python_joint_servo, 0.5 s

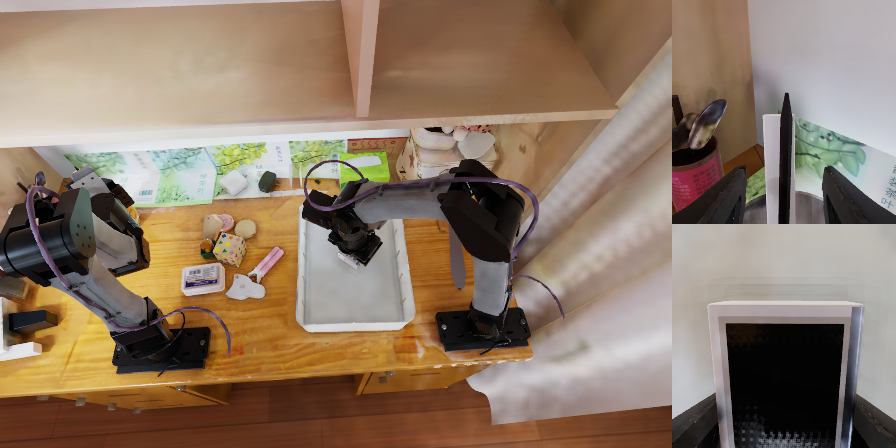R joints 59 109 70 -53 12 100, 199 -89 47, 15 -13 -98, -66 -75 0, 57. L joints 16 98 16 81 -24 -1, 344 521 164, 77 64 -2, 64 -77 1, 39. Camera -202 -12 858, 50 -3 -86, -6 -100 0
right.servo_j([1.024, 1.898, 1.226, -0.929, 0.205, 1.748])
right.gripper.move(0.057)
left.servo_j([0.283, 1.716, 0.281, 1.416, -0.413, -0.015])
left.gripper.move(0.039)

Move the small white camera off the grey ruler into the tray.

right.servo_j([1.033, 1.931, 1.171, -0.850, 0.199, 1.739])
right.gripper.move(0.054)
left.servo_j([0.279, 1.711, 0.283, 1.391, -0.423, -0.010])
left.gripper.move(0.040)
